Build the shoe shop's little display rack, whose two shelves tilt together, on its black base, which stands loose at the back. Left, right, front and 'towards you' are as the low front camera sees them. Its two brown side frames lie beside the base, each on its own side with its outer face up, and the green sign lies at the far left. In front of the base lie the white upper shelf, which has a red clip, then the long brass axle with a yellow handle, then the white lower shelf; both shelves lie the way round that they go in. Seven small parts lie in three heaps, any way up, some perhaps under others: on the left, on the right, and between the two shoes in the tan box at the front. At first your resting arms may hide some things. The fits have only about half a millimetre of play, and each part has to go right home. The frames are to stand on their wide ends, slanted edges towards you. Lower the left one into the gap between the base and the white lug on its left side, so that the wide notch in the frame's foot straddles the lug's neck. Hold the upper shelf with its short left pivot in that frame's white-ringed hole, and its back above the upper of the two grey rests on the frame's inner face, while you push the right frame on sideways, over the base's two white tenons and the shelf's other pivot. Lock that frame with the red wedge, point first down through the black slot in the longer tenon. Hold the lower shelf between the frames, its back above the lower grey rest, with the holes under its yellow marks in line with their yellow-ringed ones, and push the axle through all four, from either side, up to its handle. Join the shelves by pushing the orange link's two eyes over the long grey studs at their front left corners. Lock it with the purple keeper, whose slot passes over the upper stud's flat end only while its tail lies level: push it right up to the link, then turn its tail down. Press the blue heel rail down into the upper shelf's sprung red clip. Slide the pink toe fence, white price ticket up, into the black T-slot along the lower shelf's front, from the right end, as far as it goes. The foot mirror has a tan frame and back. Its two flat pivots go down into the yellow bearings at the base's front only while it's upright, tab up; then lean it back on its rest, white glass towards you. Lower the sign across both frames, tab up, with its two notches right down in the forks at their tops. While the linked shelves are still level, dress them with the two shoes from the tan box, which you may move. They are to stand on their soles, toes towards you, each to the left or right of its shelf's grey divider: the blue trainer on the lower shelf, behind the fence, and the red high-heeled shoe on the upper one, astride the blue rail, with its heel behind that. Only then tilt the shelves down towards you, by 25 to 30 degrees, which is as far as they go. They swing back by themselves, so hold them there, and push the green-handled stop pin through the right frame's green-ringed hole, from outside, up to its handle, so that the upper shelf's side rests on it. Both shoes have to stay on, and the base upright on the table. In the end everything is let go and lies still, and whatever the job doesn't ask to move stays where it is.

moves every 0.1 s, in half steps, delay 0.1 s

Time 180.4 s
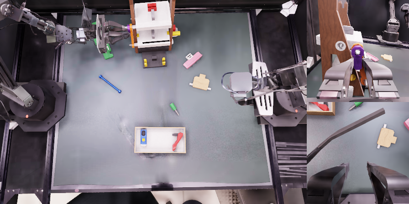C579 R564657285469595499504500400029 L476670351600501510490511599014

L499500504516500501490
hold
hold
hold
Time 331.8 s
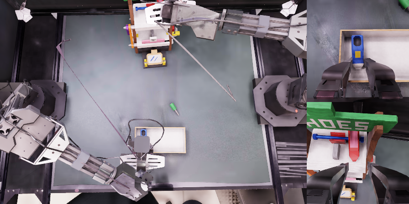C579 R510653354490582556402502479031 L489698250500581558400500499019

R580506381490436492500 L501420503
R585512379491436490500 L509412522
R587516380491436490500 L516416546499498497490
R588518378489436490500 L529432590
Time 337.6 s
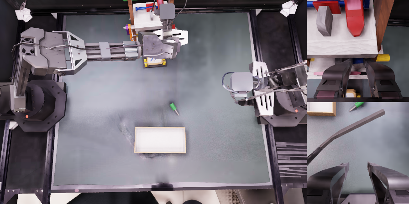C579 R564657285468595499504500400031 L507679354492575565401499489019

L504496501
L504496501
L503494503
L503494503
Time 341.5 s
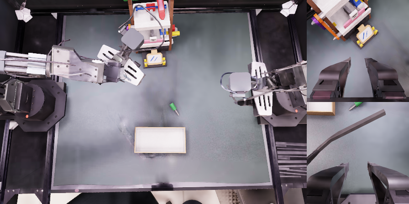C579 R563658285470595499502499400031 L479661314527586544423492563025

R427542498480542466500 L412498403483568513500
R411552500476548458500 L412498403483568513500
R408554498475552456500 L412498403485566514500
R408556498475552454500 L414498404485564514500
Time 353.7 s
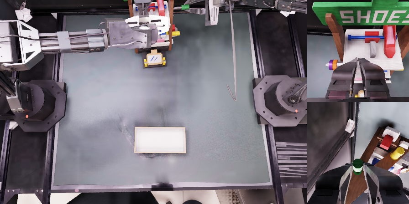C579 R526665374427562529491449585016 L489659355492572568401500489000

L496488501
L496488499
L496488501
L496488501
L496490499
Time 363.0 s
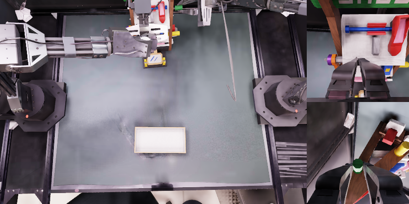C579 R520665373428563530491449586016 L489667354493571570401500489000

R482498496 L497504501
R484496497 L497506501
R486498497 L497506501
R488498498 L497504503
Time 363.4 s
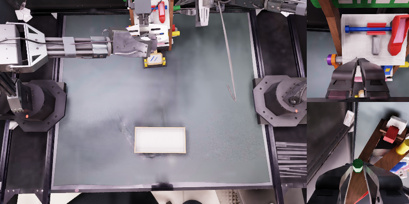C579 R518665373428563530491449586016 L489667354493571570401500489000

R492498499 L497504501
R494500498 L497506501
R496498499 L497506501
L497506501
L497506501
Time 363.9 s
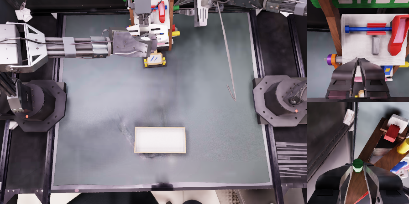C579 R517665373428563530491449585016 L489667354493571570401500489000

L497504501
L497504501
L497506503
L497504501
L497504501
L497506501
L497504501
L497506501
L497504501
L497500503
L497498501
L497490501
L497486501
L497480501
R498500499500500500514 L499470496
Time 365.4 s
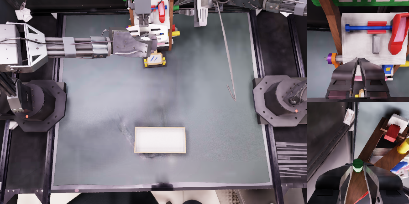C579 R517665373428563530491449585016 L489667353492572569401499489000

R500500500500500500510 L504458489
R500498500500500500507 L507444479
R516504514 L511432468502502494500
R514502513 L505428460503502492500
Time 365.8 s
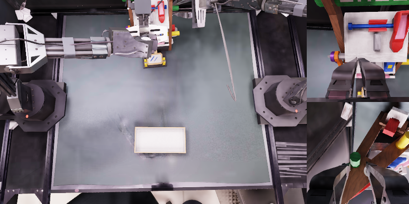C579 R515664371427562528490449585025 L488665351489572568401497488000

R514504513 L496428456503502492500
R513504513 L474436453504500493500
R513504513 L453446451502500494500
R509504510 L449458457
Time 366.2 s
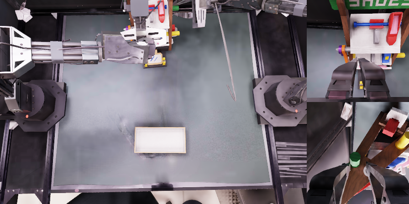C579 R515664371427562528490449585025 L486657343491572569401498489000

R511500506 L444464460
R512496502 L436468457
R513494498 L431468454
R511498498 L453474469
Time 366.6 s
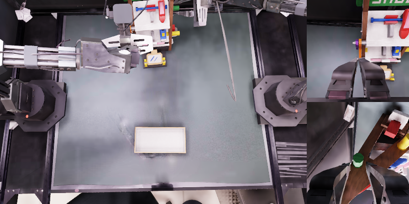C579 R516663372427562529490449585025 L475653335491572568401499489000

R518496491 L454476468
R525488487 L443476464
R530488487 L438476458
R535482484 L451480469
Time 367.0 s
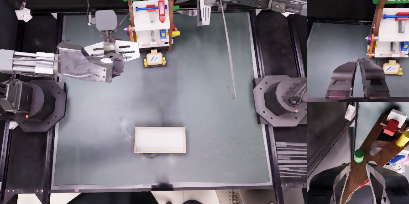C579 R519660371427562529490448585025 L466651329491572568401499489000

R537482483 L467484480
R537482485 L477488488
R532488486 L484488490
R525494489 L488490492
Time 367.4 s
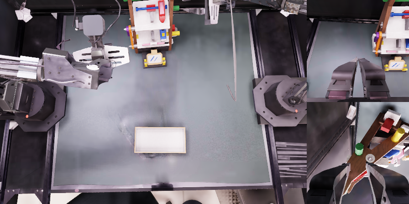C579 R524655369427562530491448585025 L460649325492572569401499489000

R520498490 L492492497
R518502491 L496492499
R517500493 L498492499
R517502493 L500492500
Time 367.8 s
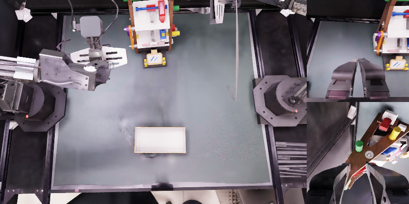C579 R527652367427562530490448585025 L459649324492572569401499489000

R517502493 L499492502
R515504494 L499492502
R512508496 L499494502
R508512496 L500494500
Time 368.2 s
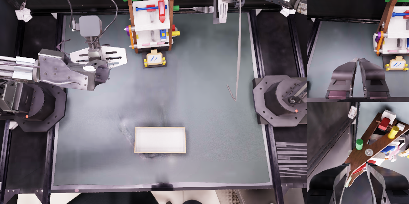C579 R529650367427562530490448585025 L459649324492572569401500489000

R505512497
R505514497
R505514497
R503516497
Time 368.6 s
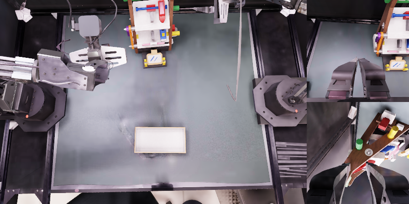C579 R529650366427562530490448585025 L459648324492572569401500489000

R503510499
R502508501
R502508501
R502506501
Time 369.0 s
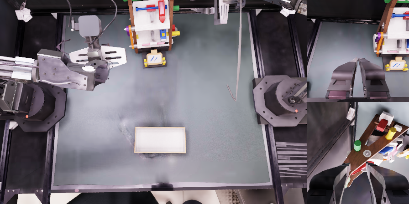C579 R530651366428562529490449585025 L459648324492572569401500489000

R500504500
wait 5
L501500498501500498540
L502500501501500498540
L500502500500500500540
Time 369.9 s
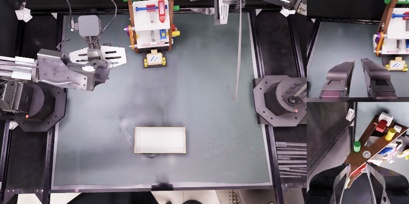C579 R530652366428563529490449585025 L459648324492572569401500489020

L500502500500500500523
L500502500500500500510
hold
hold
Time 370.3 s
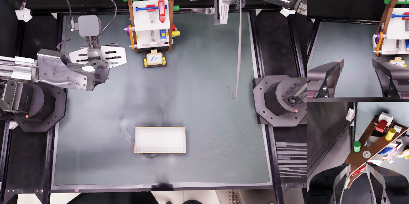C579 R530652366428563529490449585025 L459648324492572569401501489052

hold
hold
hold
hold
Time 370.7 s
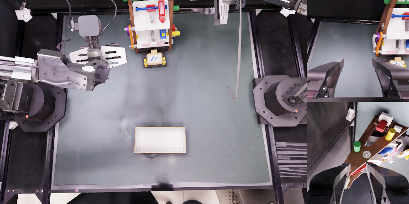C579 R530652366428563529490449585025 L459648324493572569401501489053

hold
hold
hold
hold
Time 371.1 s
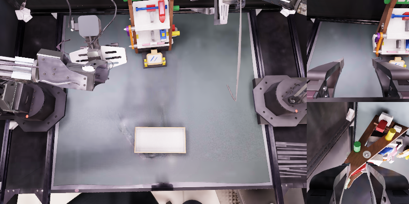C579 R530652366428563529490449585025 L459648324493572569401501489053

hold
hold
hold
hold
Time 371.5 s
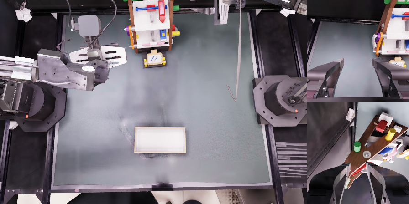C579 R530652366428563529490449585025 L459648324493572569401501489053

done
